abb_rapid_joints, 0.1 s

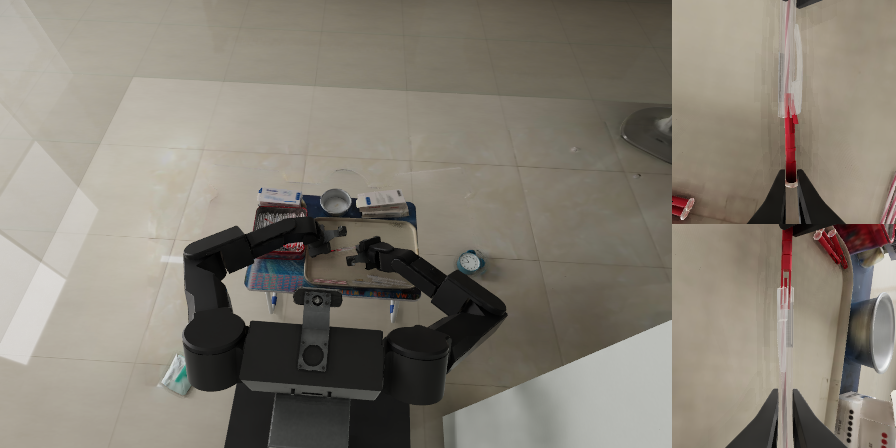R joints -41 38 65 -94 11 30 18, 468 -94 45, 54 53 -65, 68 18 71, 8. L joints 55 -24 -76 81 57 -20 -63, 447 17 47, 8 -34 -94, -97 -25 1, 7. Camera -180 -43 1248, 52 2 -85, 7 -100 1
T_ROB_R: MoveAbsJ [-40.7,38.0,65.1,-93.8,10.6,29.8,18.4], vmax, fine, tool0;
T_ROB_R: g_MoveTo 8.4;
T_ROB_L: MoveAbsJ [55.1,-23.6,-76.3,81.3,56.9,-19.9,-63.2], vmax, fine, tool0;
T_ROB_L: g_MoveTo 7.1;

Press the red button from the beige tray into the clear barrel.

T_ROB_R: MoveAbsJ [-40.2,35.4,65.6,-94.9,10.3,29.8,19.3], vmax, fine, tool0;
T_ROB_R: g_MoveTo 3.5;
T_ROB_L: MoveAbsJ [55.0,-23.6,-76.2,81.8,56.7,-20.1,-62.4], vmax, fine, tool0;
T_ROB_L: g_MoveTo 1.0;
